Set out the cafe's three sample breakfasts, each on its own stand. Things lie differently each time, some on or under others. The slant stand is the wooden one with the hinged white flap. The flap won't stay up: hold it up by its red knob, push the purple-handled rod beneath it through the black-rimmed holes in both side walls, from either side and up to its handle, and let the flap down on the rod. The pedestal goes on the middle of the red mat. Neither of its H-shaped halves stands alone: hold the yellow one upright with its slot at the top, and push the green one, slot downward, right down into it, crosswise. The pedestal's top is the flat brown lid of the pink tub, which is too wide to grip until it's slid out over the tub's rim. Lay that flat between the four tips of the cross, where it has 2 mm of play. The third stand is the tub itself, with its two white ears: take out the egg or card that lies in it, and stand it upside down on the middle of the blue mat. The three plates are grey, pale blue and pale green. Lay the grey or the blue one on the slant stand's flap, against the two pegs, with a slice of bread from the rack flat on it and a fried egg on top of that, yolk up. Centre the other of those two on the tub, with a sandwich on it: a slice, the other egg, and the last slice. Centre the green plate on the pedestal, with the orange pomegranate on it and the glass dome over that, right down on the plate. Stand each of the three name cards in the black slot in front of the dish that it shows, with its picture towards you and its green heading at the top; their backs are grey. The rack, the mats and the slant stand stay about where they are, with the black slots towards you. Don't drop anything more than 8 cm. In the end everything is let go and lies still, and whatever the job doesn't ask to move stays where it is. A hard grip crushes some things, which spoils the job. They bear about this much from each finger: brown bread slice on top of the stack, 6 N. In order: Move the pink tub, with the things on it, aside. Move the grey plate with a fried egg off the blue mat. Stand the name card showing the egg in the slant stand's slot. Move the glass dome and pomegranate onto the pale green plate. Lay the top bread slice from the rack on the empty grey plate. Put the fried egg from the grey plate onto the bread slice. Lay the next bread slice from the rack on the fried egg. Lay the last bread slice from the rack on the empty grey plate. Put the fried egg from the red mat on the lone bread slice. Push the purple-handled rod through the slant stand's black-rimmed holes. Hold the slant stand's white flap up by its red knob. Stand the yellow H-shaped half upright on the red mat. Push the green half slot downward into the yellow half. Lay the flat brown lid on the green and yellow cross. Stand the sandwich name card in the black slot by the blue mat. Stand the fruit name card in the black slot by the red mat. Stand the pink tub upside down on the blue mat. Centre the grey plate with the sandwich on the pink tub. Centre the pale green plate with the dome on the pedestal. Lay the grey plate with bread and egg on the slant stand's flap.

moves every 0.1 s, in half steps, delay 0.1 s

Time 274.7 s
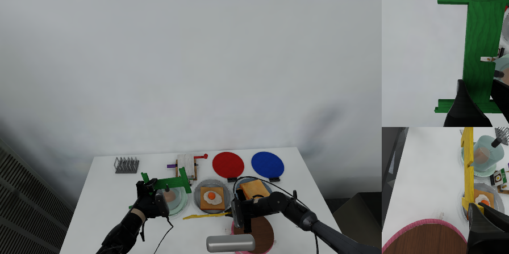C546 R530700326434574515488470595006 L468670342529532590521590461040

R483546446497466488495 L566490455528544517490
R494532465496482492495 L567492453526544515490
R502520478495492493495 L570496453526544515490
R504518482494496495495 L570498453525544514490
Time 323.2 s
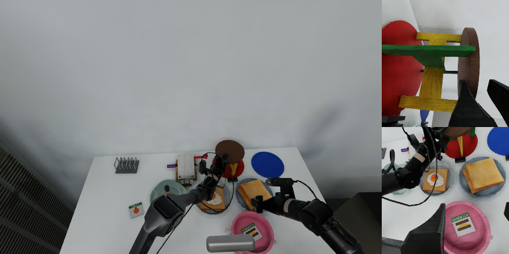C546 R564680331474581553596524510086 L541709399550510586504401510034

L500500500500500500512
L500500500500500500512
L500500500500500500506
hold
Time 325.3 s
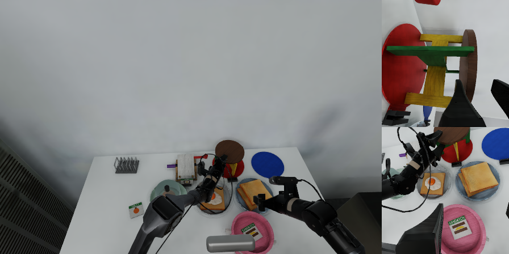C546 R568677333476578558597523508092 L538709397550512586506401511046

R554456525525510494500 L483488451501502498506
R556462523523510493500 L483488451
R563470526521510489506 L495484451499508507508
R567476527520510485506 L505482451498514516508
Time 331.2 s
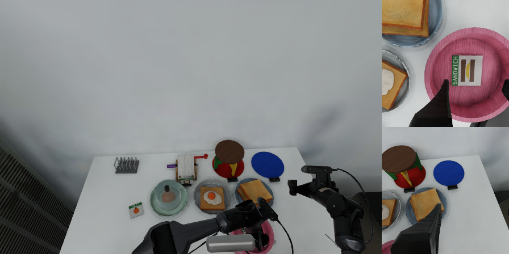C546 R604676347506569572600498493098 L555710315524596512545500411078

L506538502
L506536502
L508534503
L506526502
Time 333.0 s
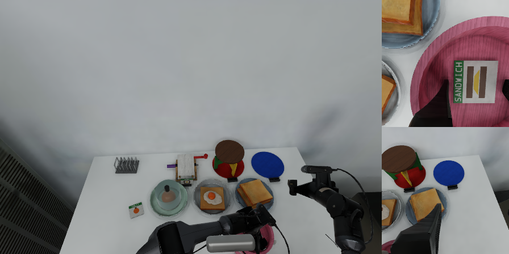C546 R604676347506569572600498493098 L557722315523597511544500410079

L498504503
L499504502
L499504502
hold
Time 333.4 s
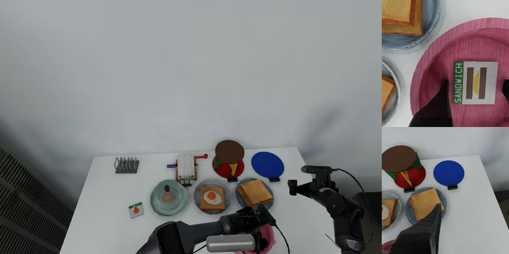C546 R604676347506569572600498493098 L557722315524596512545500411079

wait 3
L500502500500498500460
L500502500500498500460
L498504499499500502460
L498502496499500502460
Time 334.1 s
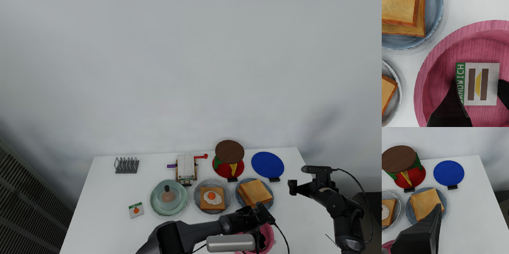C546 R604676347506569572600498493098 L557722316525596512546500411059

L498502496500500503460
L497502498500500503460
L498492496
L498480493
L498458493
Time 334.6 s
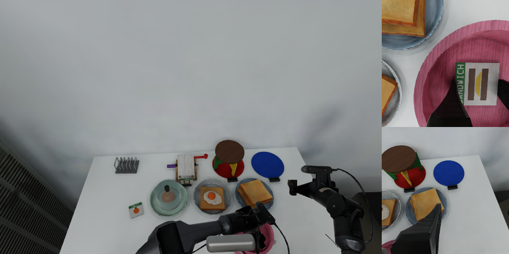C546 R604676347506569572600498493098 L557722316525596512546500411059

L501434493500502500490
L504414495
L508402496502504494490
L507418495502502494490
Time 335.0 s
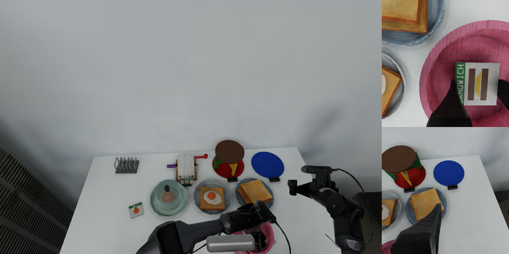C546 R604676347506569572600498493098 L556717316521597511547500412059

L507440495502504494490
L505460494502504494490
L504468495502504494490
L507468495502502494490
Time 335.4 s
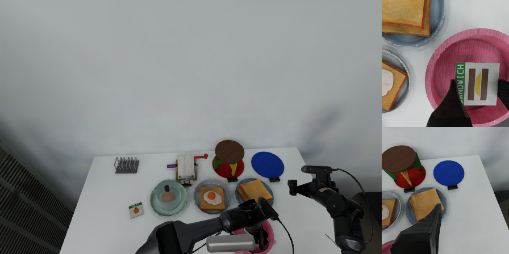C546 R604676347506569572600498493098 L556712316521597511547500412059

L507468495502502494490
L505472497502502494490
L504480498
L503490500
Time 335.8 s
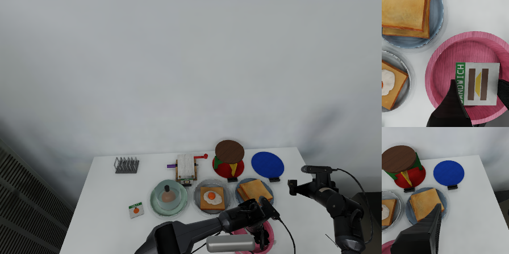C546 R604676347506569572600498493098 L556709316523597512546500411059

hold
hold
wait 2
L473486499500514500490
L446474498500526500490
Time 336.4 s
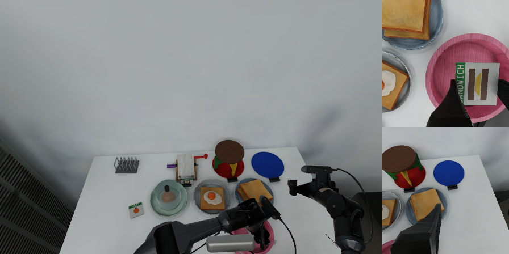C546 R604676347506569572600498493098 L556708316523596512545500411059

L446472498500526500490
L438484502498530499490
L428500502498536499490
L446508501498528499490
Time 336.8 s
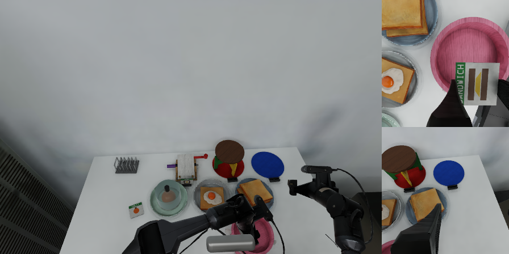C546 R604676347506569572600498493098 L547703314525597507529499404059

L446514501500530497490
L439518500500534497490
L450516499500528497490
L446520501500528497490
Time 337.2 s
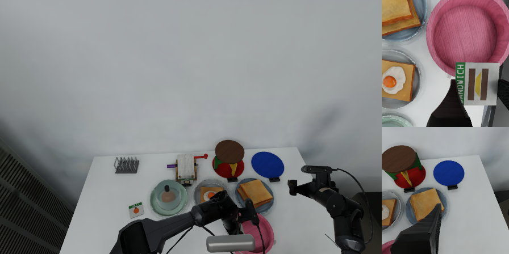C546 R604676347506569572600498493098 L536704313525597501510498401059

L439526500500532497490
L448524498500528497490
L444530500500530497490
L439536500500530497490
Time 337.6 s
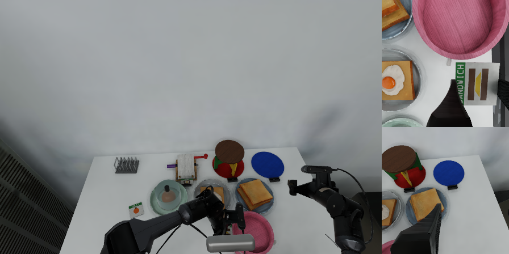C546 R604676347506569572600498493098 L527707313526597495493497400059

L447532499498526499490
L444538500498528499490
L440544499498530499490
L444544497500528500490
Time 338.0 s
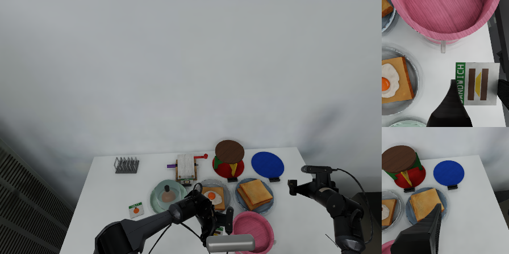C546 R604676347506569572600498493098 L518712312525596490476496403059

L444550497500528500490
L443558498498528499490
L441562497498528499490
L447570497498524499490
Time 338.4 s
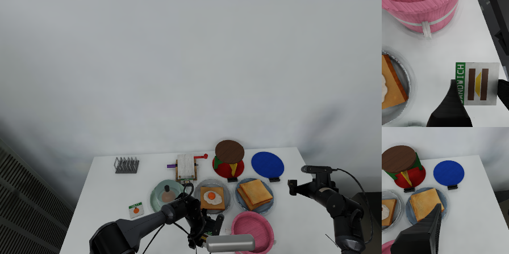C546 R604676347506569572600498493098 L508719311523596484459495409059

L457572497498520499490
L464570497498516499490
L470564497497512500490
L478556496498506503490
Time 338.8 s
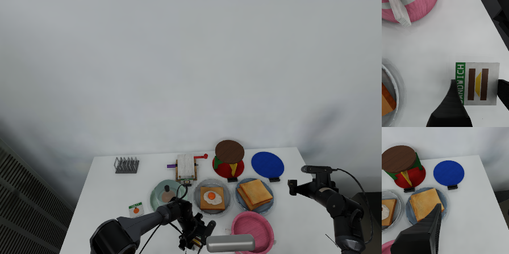C546 R604676347506569572600498493098 L502728311523596482448496415059

L485550496
L488544499
L490540497
L490536497
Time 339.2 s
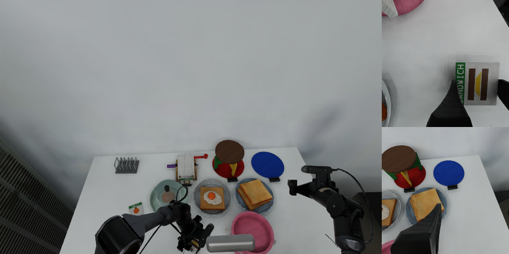C546 R604676347506569572600498493098 L501734311523596482445497416059

L489532494495498503490
L489532494495498503490
L489532494495498503490
L489530494495496503490
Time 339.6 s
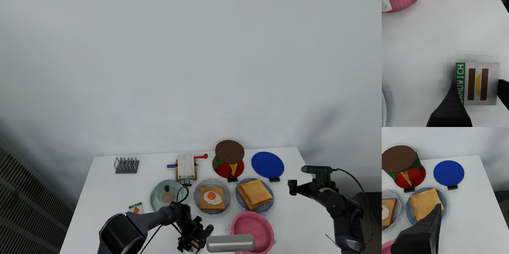C546 R604676347506569572600498493098 L501737311523596482445497417059

L489524494495496503490
L489520494496496505490
L489518494
L489516494496496505490
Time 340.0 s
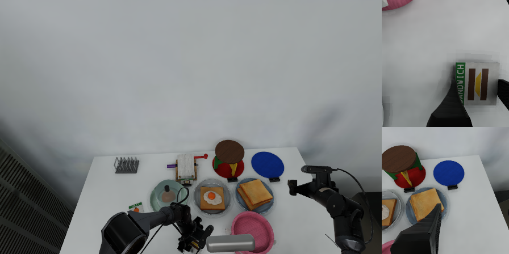C546 R604676347506569572600498493098 L501738311523596482445497417059

L487516495495498503490
L487518495495498503490
L489514494498498503522
L495508496499498502522
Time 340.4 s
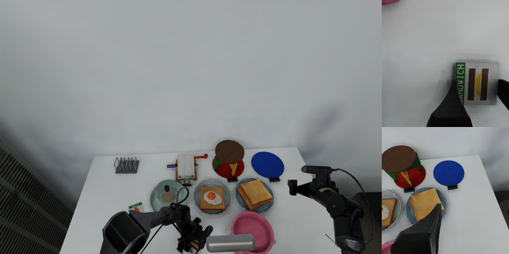C546 R604676347506569572600498493098 L500740311522596481445495416060

L498502499500498500518
hold
hold
hold
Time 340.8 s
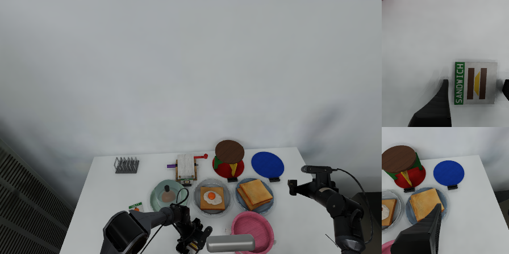C546 R604676347506569572600498493098 L499740310522596481446495416080

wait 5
R471494492501498511495 L498484503
R441488484506498522495 L493466505
R424486481505496529500 L493456505
R413492475501494534500 L490436510504496498500
R410500473496492538500 L486424515508492496500
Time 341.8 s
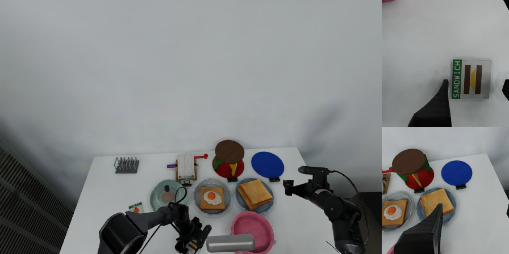C546 R596675346498569573599508494094 L498737311522596480447495415080

R423506475494494531500 L486430515508490496500
R421510474488492531500 L481436518509482495500
R418512474487490533500 L473438522511472496500
R434512477487492526500 L474450517510474497500
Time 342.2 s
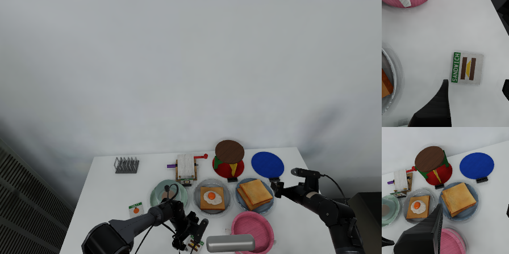C546 R584676343483569570596527497094 L496726313526596487454501411080

R428514475482490526500 L468458515507470498500
R423518472478490528500 L463462514507466498500
R436514475482492524500 L469470511506472499500
R434518477474492523494 L467472513503468500500
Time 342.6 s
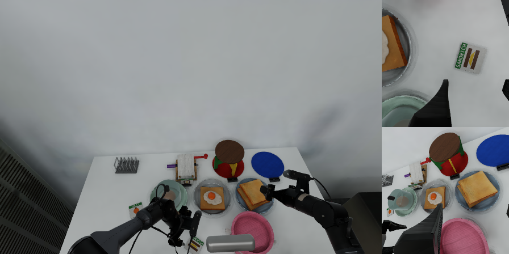C546 R573678339470571563592540499094 L492720316530595497471506404080

R426526475467490523494 L462472516503464500500
R440522479474492517500 L469478514503472500500
R439518478472492516500 L469480514502470501500
R432518477469492517500 L463480514502464501500
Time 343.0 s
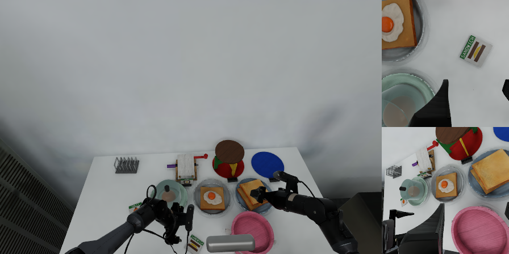C546 R563682336460576551587549495089 L487716319531595504489508401080

R444514481475492513500 L470482512500470500500
R440516479470494512495 L466482514500468500500
R432520477466492511495 L462482516500464500500
R445514480473494509500 L470484512500472500500
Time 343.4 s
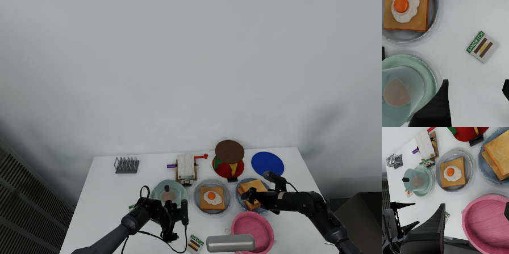C546 R554687334453581536584554489086 L482714322530595510508508401080

R443518478469496507500 L469486511500470500500
R434522477465496503500 L463486514500464500500
R448518479470496502500 L470488512500472500500
R444522477469498501500 L467488513499468502500
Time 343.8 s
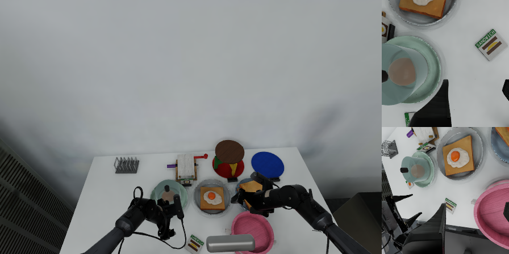C546 R544691332450584521582553480084 L477713324528595515526507404080

R437526474464498500500 L465488513497464500500
R446520478472498501500 L470488512499470502500
R443524476468500498500 L469490514499470502500
R437528474465498496500 L465490516497466500500
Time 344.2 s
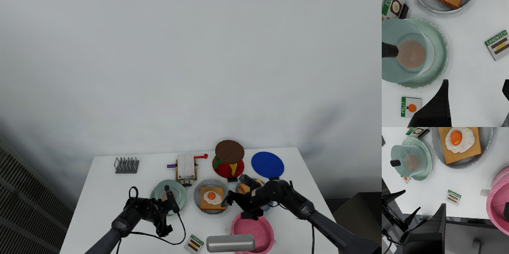C546 R536696329451587506582549471084 L472712326525595518543505410080

R447522477470498497500 L469490514500472500500
R447528474469500494500 L469488514500470500500
R441532472467502490500 L466488517498466499500
R446528475472502491500 L471490515498470499500
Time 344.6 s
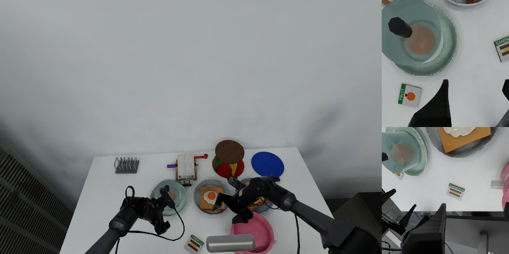C546 R527702327454588492584540463084 L467712328523595520558503419080

R445534473470504489500 L469490517497470500500
R442540470469504488500 L468490518499468502500
R447538471471502488500 L469490517499470502500
R448542469471504485500 L468492518497470500500
